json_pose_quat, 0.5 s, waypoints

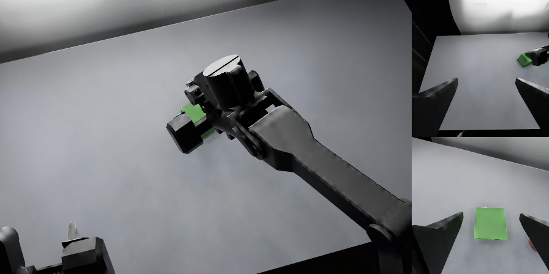R 560 -14 102, 64 27 -71, 39 -92 0, 86. L 345 247 281, 75 -1 -66, -2 -100 -1, 86. Camera 242 61 744, 36 -10 -93, -25 -97 0
{"right": {"position": [0.560, -0.014, 0.102], "rotation": [0.077, -0.908, -0.182, -0.370], "gripper": 0.086}, "left": {"position": [0.345, 0.247, 0.281], "rotation": [0.001, -0.910, 0.013, -0.413], "gripper": 0.086}}

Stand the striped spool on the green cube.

{"right": {"position": [0.557, -0.016, 0.124], "rotation": [0.080, -0.906, -0.186, -0.373]}, "left": {"position": [0.346, 0.247, 0.281]}}
